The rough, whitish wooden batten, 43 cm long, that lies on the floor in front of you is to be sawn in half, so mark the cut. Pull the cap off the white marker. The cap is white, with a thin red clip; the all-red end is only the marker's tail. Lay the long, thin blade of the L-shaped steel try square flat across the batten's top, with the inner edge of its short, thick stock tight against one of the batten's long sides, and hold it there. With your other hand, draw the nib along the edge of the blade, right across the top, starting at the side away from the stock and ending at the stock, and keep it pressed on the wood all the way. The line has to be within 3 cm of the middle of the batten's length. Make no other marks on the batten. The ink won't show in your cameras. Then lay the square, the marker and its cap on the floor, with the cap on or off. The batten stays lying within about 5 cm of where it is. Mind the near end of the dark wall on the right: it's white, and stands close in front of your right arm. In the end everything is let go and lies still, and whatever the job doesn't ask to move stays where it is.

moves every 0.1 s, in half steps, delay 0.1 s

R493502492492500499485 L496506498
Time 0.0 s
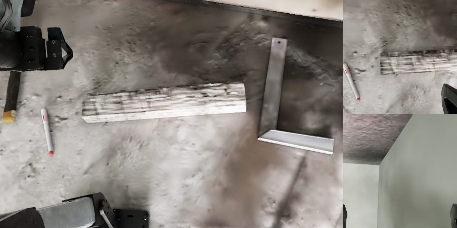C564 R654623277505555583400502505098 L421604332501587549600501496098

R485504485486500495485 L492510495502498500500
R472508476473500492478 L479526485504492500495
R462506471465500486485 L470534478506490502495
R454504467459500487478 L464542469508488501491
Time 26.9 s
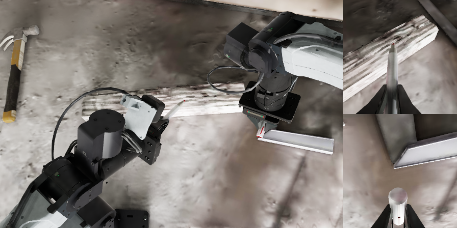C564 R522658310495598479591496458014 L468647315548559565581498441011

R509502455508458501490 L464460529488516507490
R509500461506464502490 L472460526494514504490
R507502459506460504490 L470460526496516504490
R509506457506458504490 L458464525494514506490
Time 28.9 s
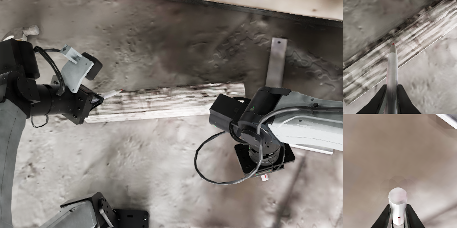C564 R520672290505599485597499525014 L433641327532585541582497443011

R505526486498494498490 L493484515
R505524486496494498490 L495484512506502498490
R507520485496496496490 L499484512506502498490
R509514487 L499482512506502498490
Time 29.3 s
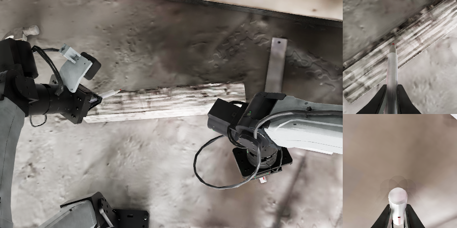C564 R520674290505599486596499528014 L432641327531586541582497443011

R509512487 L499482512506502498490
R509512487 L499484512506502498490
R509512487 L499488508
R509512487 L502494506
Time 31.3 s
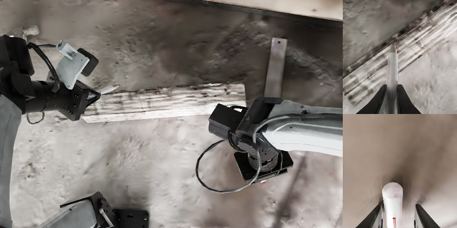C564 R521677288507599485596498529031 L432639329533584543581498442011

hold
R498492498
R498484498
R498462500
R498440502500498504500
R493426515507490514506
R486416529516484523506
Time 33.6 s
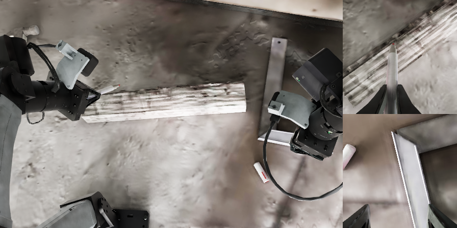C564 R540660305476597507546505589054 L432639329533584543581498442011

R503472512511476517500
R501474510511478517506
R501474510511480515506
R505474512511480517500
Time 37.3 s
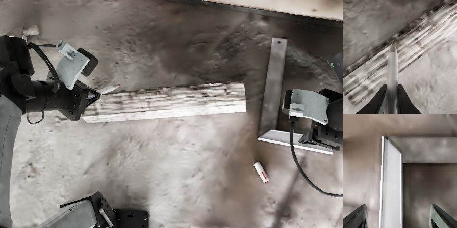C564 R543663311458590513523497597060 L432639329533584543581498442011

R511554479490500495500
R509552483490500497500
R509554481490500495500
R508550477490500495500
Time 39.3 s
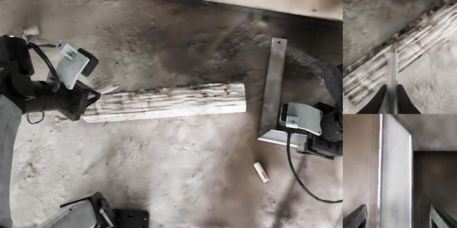C564 R544676309460591509523501597060 L432639329533584543581498442011

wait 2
R500500500500500500495
R500502498498500500495
R500504498498500500491
R500504498498500498494
R500502498500500500460
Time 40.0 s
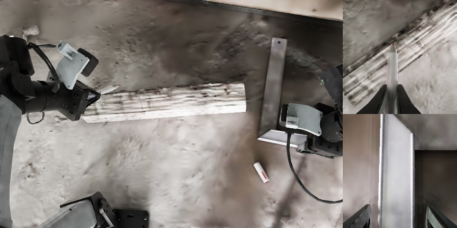C564 R544676309460591508523501597051 L432639329533584543581498442011

R500500500500502500460
R500498500500502500469
R500500500500502500468
R502500502500502500468
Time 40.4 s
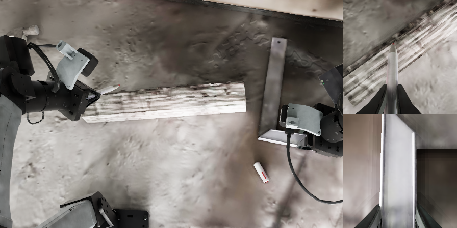C564 R544676309460591508523502597032 L432639329533584543581498442011

R502492502
R500484500
R500460500
R498434504
R491410511
R479396522508500505490
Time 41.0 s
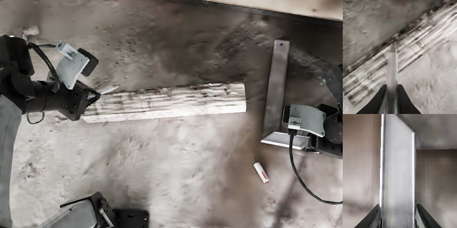C564 R546673306463593504523505597032 L432639329533584543581498442011

R452400534513496507490
R429408543517492509490
R413432540515492509490
R408458535510492505490
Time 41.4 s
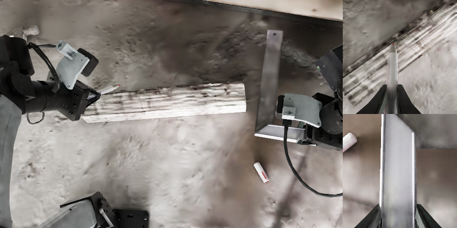C564 R539662308462592504520504598032 L432639329533584543581498442011

R414474530506494504490
R410472537508494505490
R407468541511494507490
R405466539511494507490
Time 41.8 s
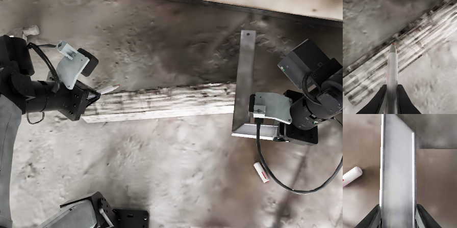C564 R527662310463593502515504599032 L432639329533584543581498442011

R404468537511494507490
R402468537511492507490
R402468537511492507490
R400468535511492507490
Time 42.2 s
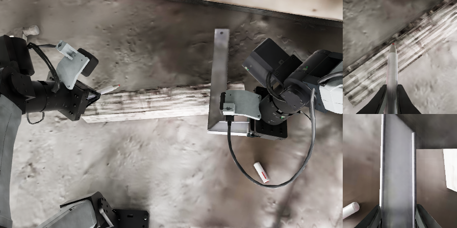C564 R513662313463593501510503599032 L432639329533584543581498442011

R400468533509492507490
R404468531509492507490
R408470531509492507490
R414470528509492507490
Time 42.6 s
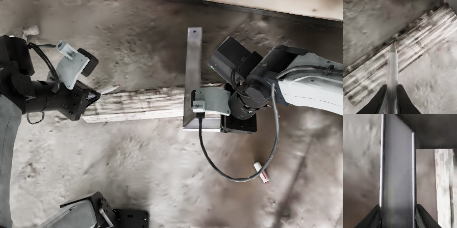C564 R499662316462592500505502600032 L432639329533584543581498442011

R422472526507492508490
R433470523507494508490
R443474520507494508490
R449474518507496508490
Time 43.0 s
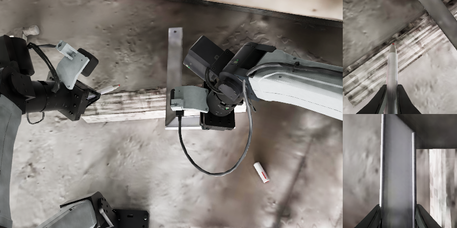C564 R489662319462592499501501600032 L432639329533584543581498442011

R455476515507496508490
R461476515506496506490
R463476515506496506490
R463474515507496508490
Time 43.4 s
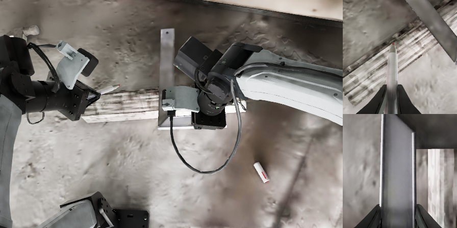C564 R484663320462592499500501600033 L432639329533584543581498442011

R467478512507496508490
R471480512507498508490
R475478512507498508490
R475474512507498508490
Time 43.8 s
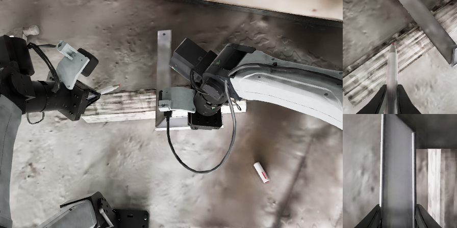C564 R483665320462593498499502600033 L432639329533584543581498442011

R475470514509498507490
R475470514509498507490
R477470514509498507490
R477470512507498508490
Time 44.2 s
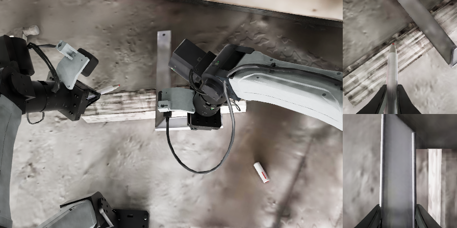C564 R482665320462593499499501600033 L432639329533584543581498442011

R483474509507498508490
R490484505
R496494500
R498494502
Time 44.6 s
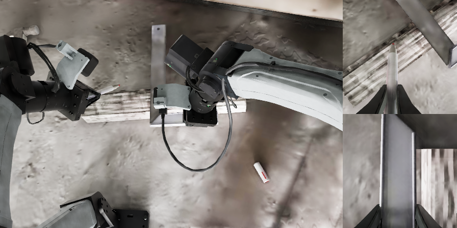C564 R480662322460592501499499600033 L432639329533584543581498442011

R498494502
R498494502
R498494502
R498496500
R500496500
R500496500
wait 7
R502500500 L506502502
R502502502 L510506503
R504510504 L524518504502498498490
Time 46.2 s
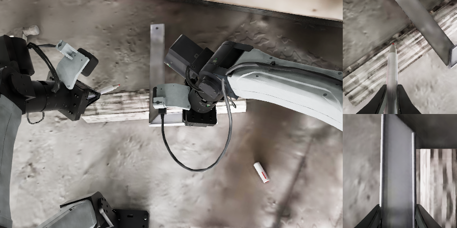C564 R480662322459591501498498600033 L432639329533584543582498442011

R507518508 L536528505504498496490
R511524509498500496490 L546534505504496496490
R514532505496500494490 L544528503504494496490
R515534507496502494490 L538524501502492496490
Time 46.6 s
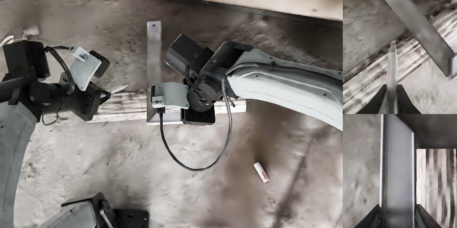C564 R478661323457590503497496600033 L437644331534582546581499442011

R514534505494502494490 L524514498500492496490
R517536507493502492490 L520510501500494498490
R517538507493502492490 L518508503
R515540507493502492490 L520510501502496498490
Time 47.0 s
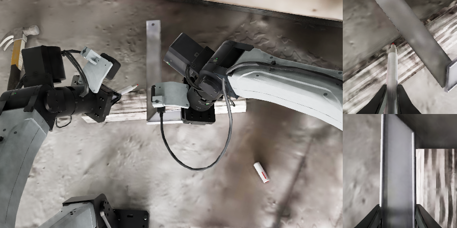C564 R478661323457590503497495600033 L441647332534581547582498443011

R515540507493502492490 L518510501
R515540509493504492490 L516508499
R515540507493504492490 L512502499502498500490
R515542509493504492490 L512504499
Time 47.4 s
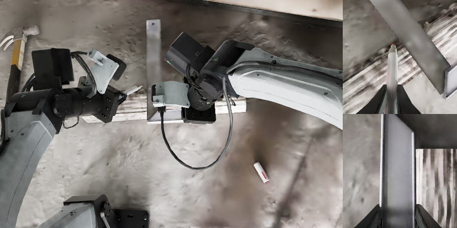C564 R479661324457590503497495600033 L444650332534581548583498444011

R513542509493502492490 L514504501504498500490
R513542509493502492490 L514502501
R513540507493502492490 L508498499
R511536507494504494490 L504496498
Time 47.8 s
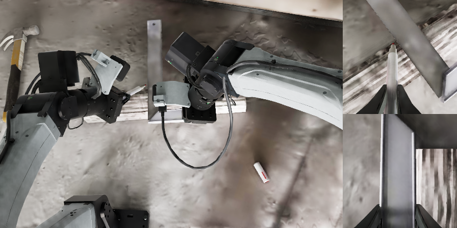C564 R479662324457590503497495600033 L445651333534580549583498445011

R510536505494504494490 L504494500
R510530505494502494490 L504494500
R506520502496502496490 L504494500
R504508498 L504496500
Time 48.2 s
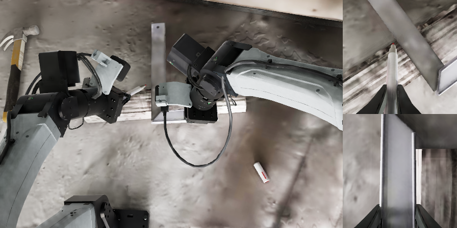C564 R480666325460591502498497600033 L445651333534580549584498445011

hold
hold
hold
hold
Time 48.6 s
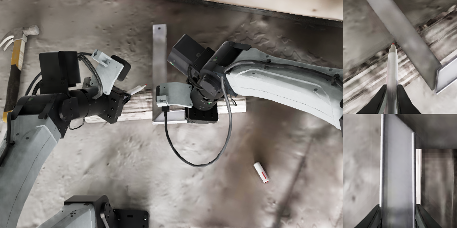C564 R480666325460592501498498600033 L446650333534580550584499445011

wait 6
R498496498
hold
R498496500
R500496502
R498498506 L502504500
R499498510 L504506500498500500490
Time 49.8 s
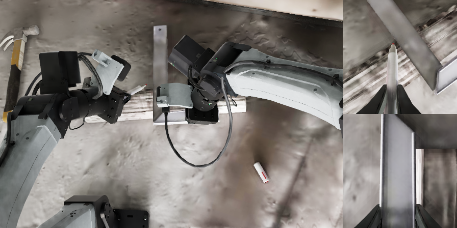C564 R481667325460592501498498600033 L446650333534580550584499445011

R497498514500502500490 L506508500496498500490
R497498518 L504510502494498500490
R497500520 L502512504494498500490
R496502524 L502514504494498500490
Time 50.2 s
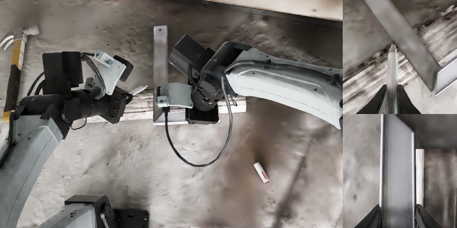C564 R481667325461592501498499600033 L447651332534580549584498445011

R494502525 L502510504
R494504523 L500508502
R493506519 L500508502
R495506516 L500508502
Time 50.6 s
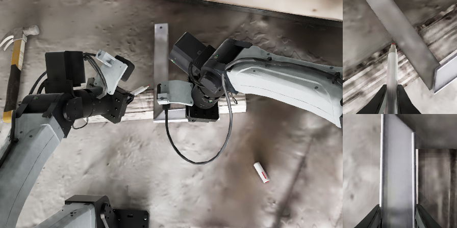C564 R481666326460592501499498600033 L447652333534581548584498445011

R495506516 L498508502
R495506516 L498508502
R497504514 L498506502
R497504510
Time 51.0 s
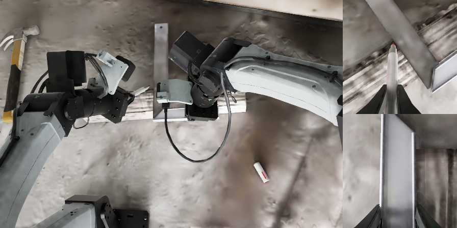C564 R481666327460592500499499600032 L447653333534581547584497446011

R499504510
R501504508
R501504508
R501504508
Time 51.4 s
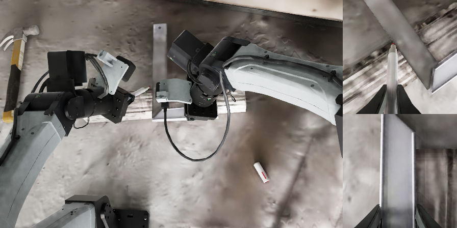C564 R480666327460592500498499600032 L447653333533582547584497446011

R501504508
R503504508
R502504506
R502504506
R502504506
R502504504
R502504504
R502504504
R502504504
R502504504
R502504504
R502504502
R502504502
R502504502
R502504502
R502504500
R500504498500500498490
R498506494
R497508492500498496490
R495508490
R495510488
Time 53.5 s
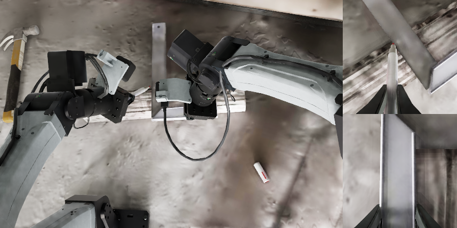C564 R480666327459591500498499600032 L447653333533582547584497446011

R495512486
R497514486
R497514486498498496490
R497514486498498496490
R497514486498498496490
R497514486498498496490
R497514486
R497514486498498496490
R497514486498498496490
R497514486
R497514486498498496490
R497514486
R497514486498498496490
R497514486498498496490
R497514486
R497514486498498496490
R497514486498498494490
R499514486498498494490
R503514486498498494490
R507514485495498492490
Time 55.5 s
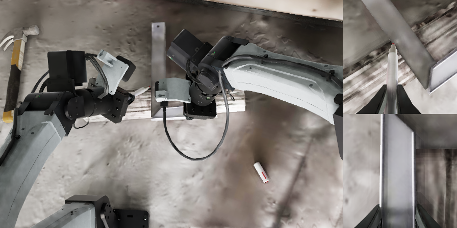C564 R480666328459591501498499600032 L447653333533582547584497446011

R509514485495498492490
R513514485495500490490
R513514485495500490490
R515514485495500490490
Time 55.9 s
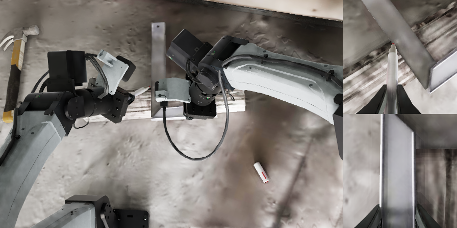C564 R480666328460592500498499600032 L447653333533582547584497446011

R515514485495500490490
R515514485495500490490
R515514485495500490490
R515514485495500490490
R515512485495500490490
R511512487495500492490
R509512489496500494490
R507510489
R507510489
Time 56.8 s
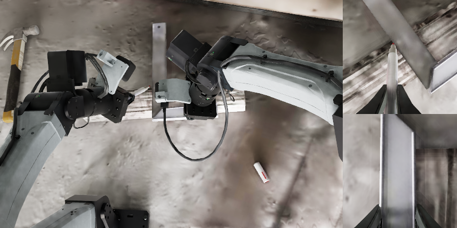C564 R480667327462592501498498600032 L447653333533582547584497446011

R507510491
R507510491
R505510492
R505510492
R505510492
R505510492
R505510492
R505508492
R505510492
R505510492
R506510494
R508508493
R508510495
R510510497
R512510497
R512510499
R514510499496502496490
R514510499
R514510501
R514510501
R514508499
R514510501
R514510501
R514510501
R514508501
R512510499
R512510499
R512510501
R512510501
R512510501
R512510501
R514510501 L500500500498500500490
R514510501 L500502500
R516510505 L500506498496500500490
R517510507 L500510496
R519510509498504496490 L500514496492500501490
R519510511498504496490 L502518496492500501490
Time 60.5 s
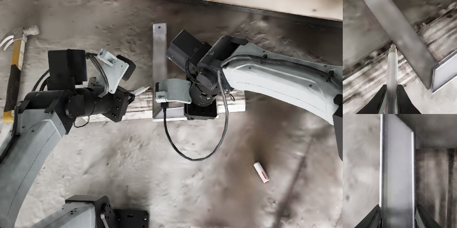C564 R480667327462592500498499600032 L447653333533582546584497446011

R519510511500504496490 L502518496492500501490
R519510513500504496490 L500516496492500501490
R519510513500504496490 L500516494492500501490
R519510513500504496490 L500516496492500501490
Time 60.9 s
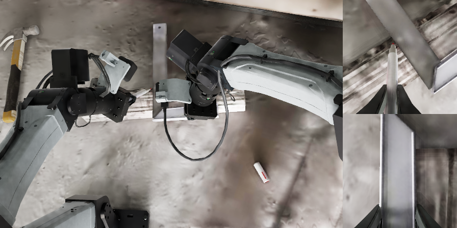C564 R480667327462592500498499600032 L447656333533584544584495446011

R519510513500504496490 L500512496
R519510513500504496490 L500510494
R519510513500504496490 L500510494
R519510513500504496490 L500510494
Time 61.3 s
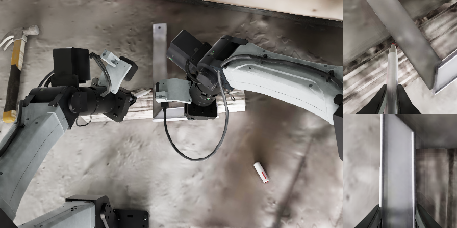C564 R480667327462592500498499600032 L447656333533584542584494446011

R519510513500504496490 L499510492
R519510513500504496490 L499510492
R519510513500504496490 L499510492
R519510513500504496490 L500510494
R519510513500504496490 L500510494
R519510513500504496490 L500510494
R519510513500504496490 L500510494
R519510513500504496490 L500508494
R519510513500504496490 L500508494
R519510513500504496490 L500508494
R519510513500504496490 L500508494
R519510513500504496490 L500508494
R519510513500504496490 L500508494
R519510513500504496490 L500508494
R519510513500504496490 L500508494
R519510513500504496490 L500508496
R519510511500504496490 L500506496
R519510513500504496490 L500506496
R519510513500504496490 L500504496
R519510513500504496490 L500504496
R519510513500504496490 L500504496
R519510513500504496490 L500506496
R519510513500504496490 L500504498
R519510513500504496490 L500506496
R519510513500504496490 L500504496
R519510513500504496490 L500504496
R519510513500504496490 L500504496
R521510513500506496490 L500504498
R521510515500506496490 L500504498
R523510518500506496490 L500504498
R526510520500506496490 L500504498
R526510522500508496490 L500504496
R526510522502508496490 L500504496
R526510524502508494490 L500504496
R526510522502508494490 L500504496
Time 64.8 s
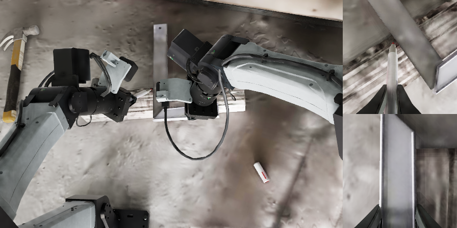C564 R481667327461592499498500600032 L447656333533584542584494446011

R524510524502508494490 L500504496
R524510524502508494490 L500504498
R524510524502508494490 L500504498
R524510524502508494490 L500504498
R524510522504508494490 L500504498
R524510524504508494490 L500502496
R524510524504508494490 L500502496
R524510522504508496490 L500504498
R524510522504508494490
R524510522502508494490
R524510522504508494490 L502502496
R516506521504506496490
R509502517504504498490 L500504498
R509502517 L500504498
R505502516 L500504498
R503500514502502498490 L500502498
R503500516 L500502498
R503500516502504496490 L502502498
R505502520504504494490
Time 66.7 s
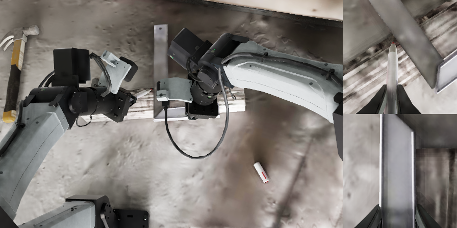C564 R481666327462593498498501600032 L447657333533584542584494446011

R508504524506506494490
R510506525508506493490 L500502496
R512506527507508491490 L500502496
R514506527509508491490 L500502498
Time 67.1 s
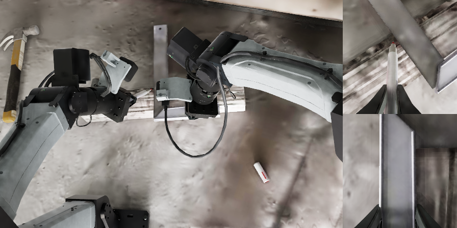C564 R481666327463593498497501600032 L447657333533584542584494446011

R512506527510508493490
R512506527510508493490
R512508525508508493490
R512506527510508493490
R512506527510508493490
R512506527510508493490
R512506525510508493490
R512506527510508493490
R512506525508508493490
R512506527510508493490
R512506527510508493490
R512506527508508493490
R512506527508508493490
R512506527510508493490
R512506525508508493490 L502500500
R512506525508510493490 L502498500
R512506525508510493490 L502492500504500500490
R512506525508512493490 L502486500506500500490
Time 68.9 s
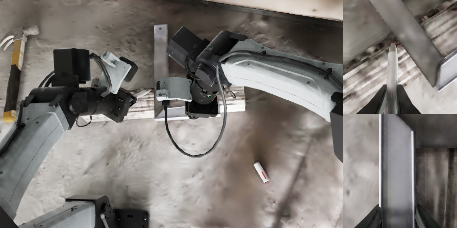C564 R482666328464593498498501600032 L447657333533584542584494446011

R510506525508512493490 L504484500506502500490
R512506525506514494490 L504480502508502499490
R512506525506514494490 L506478502508502499490
R510506525506514496490 L506478500508502499490
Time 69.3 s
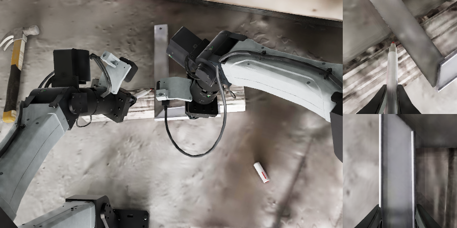C564 R482666328464593498498501600032 L447657333533584543584494446011

R510506525508512495490 L506478502508502499490
R512506525508512493490 L506478502508502499490
R512508525506512494490 L506478504508502499490
R510506525508512495490 L506478504508502499490
R510506525508512495490 L506478504508502499490
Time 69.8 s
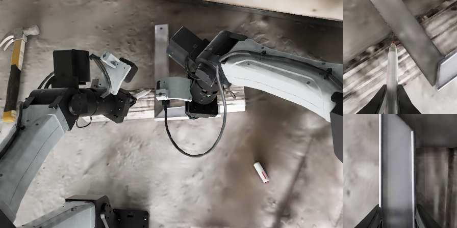C564 R482666328464593498498502600032 L447657333533584543584494446011

R512508525506512494490 L506480504508502499490
R512508525506512494490 L504482506506502500490
R510506525508512495490 L503486508506500500490
R510506525508512495490 L501486510506500500490
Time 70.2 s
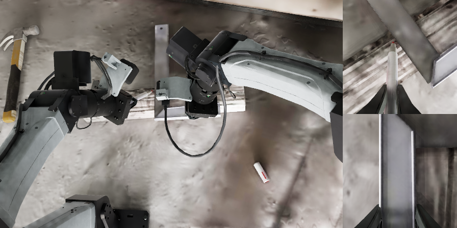C564 R482666328464593498499502600032 L448656332533584542583495445011

R512508525508512493490 L501486510506500500490
R512508525508512493490 L499488510
R512508525508512493490 L499488510
R510506525508512495490 L499490508
R510506525508512495490 L499490508
R512508525508512493490 L499490508
